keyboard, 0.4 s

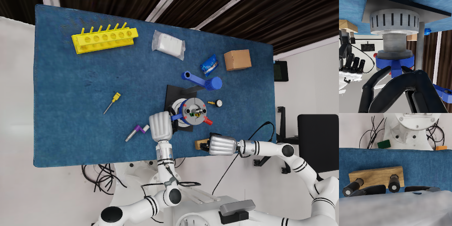R 590 890 -71, 0 99 -13, -100 -1 -4, 29, tips -11 97 119, -29 120 146, -26 72 85, -38 80 64, -56 81 57. L 416 849 43, 92 22 33, -34 -1 94, 17, tips 21 98 107, 47 120 135, 41 79 83, 54 82 67, 68 86 54. Camera 967, 42 91 6, 91 -42 0

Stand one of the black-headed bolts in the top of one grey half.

R> f10 s1 z6 L> x17
